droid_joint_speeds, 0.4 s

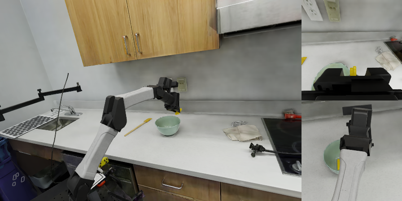R joints 11 139 136 -34 -3 -11, 626 115 164, 77 19 -60, 33 -94 13, 18. Camera 33 -554 558, 50 80 -32, 81 -57 -16

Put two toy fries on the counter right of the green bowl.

[-0.33, -0.02, -0.27, 0.15, 0.13, 0.13, 1.00]
